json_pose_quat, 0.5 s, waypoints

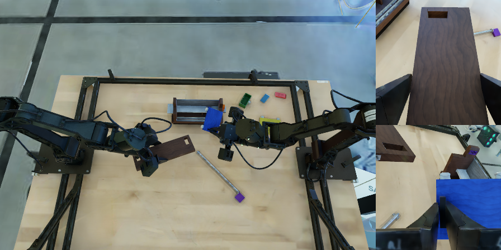R 80 -69 125, 38 77 -51, 91 -24 33, 6. L -10 119 135, 10 -71 -70, -90 -36 23, 70. Camera -311 15 1023, 42 1 -91, 2 -100 0
{"right": {"position": [0.080, -0.069, 0.125], "rotation": [0.175, -0.635, -0.592, -0.464], "gripper": 0.006}, "left": {"position": [-0.010, 0.119, 0.135], "rotation": [0.299, 0.786, -0.482, 0.245], "gripper": 0.070}}

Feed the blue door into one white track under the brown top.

{"right": {"position": [0.123, -0.018, 0.142], "rotation": [0.249, -0.657, -0.343, -0.623], "gripper": 0.000}, "left": {"position": [0.053, 0.131, 0.176], "rotation": [0.294, 0.865, -0.288, 0.287], "gripper": 0.056}}
